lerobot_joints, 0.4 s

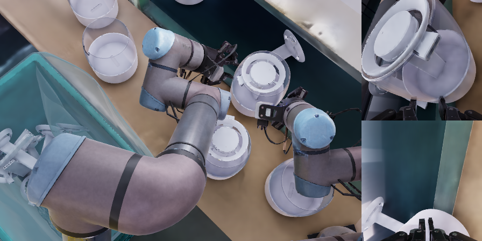R joints 85 -97 146 -169 -98 -50, 433 -211 119, 49 -18 -86, -56 69 -46, 6. L joints 60 -59 103 -158 -130 -68, 569 -99 116, -4 -71 -70, -51 62 -60, 36. Camera 148 156 1066, 30 -7 -95, -22 -98 0
{"right_j1.pos": 84.7, "right_j2.pos": -96.6, "right_j3.pos": 145.9, "right_j4.pos": -169.3, "right_j5.pos": -97.8, "right_j6.pos": -49.9, "right_grip.pos": 7, "left_j1.pos": 60.5, "left_j2.pos": -58.7, "left_j3.pos": 103.1, "left_j4.pos": -158.2, "left_j5.pos": -129.8, "left_j6.pos": -67.6, "left_grip.pos": 41}

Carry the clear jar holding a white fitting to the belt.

{"right_j1.pos": 82.2, "right_j2.pos": -98.9, "right_j3.pos": 147.2, "right_j4.pos": -168.1, "right_j5.pos": -98.5, "right_j6.pos": -47.5, "right_grip.pos": 7, "left_j1.pos": 57.6, "left_j2.pos": -56.7, "left_j3.pos": 98.7, "left_j4.pos": -153.4, "left_j5.pos": -131.7, "left_j6.pos": -64.1, "left_grip.pos": 41}
